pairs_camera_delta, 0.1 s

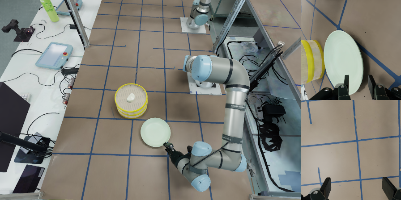R -35 -846 1252, -5 49 87, 11 -86 49, 89. L 97 284 926, -38 -21 90, 31 89 34, 37. Camera 1012, 5 -49 -87

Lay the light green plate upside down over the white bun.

L: position x=+1 y=+6 z=+6 rotation rx=+0.7 ry=-0.5 rz=+0.6 grip=-1
